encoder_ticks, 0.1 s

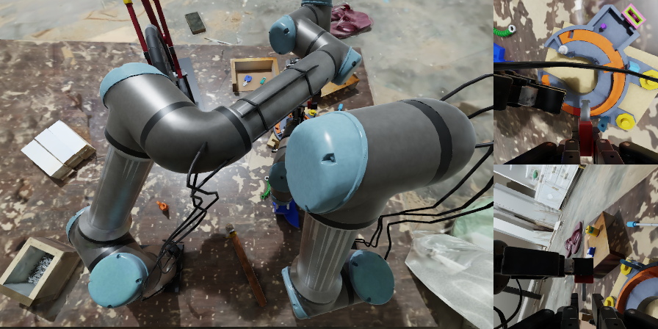R joints 102 -60 141 -243 -122 -100, 511 -200 178, 90 -34 -28, -37 -24 -90, 19. L joints 43 -44 50 -92 -115 48, 543 -249 177, -36 -23 -90, 93 -10 -35, 15. Camera 82 12 780, 36 -3 -93, -1 -100 2
3214,1371,3652,-714,665,906,19,2536,1550,2618,1007,741,2590,15

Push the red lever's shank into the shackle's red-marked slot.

3246,1345,3681,-709,634,920,19,2536,1550,2618,1007,741,2590,0
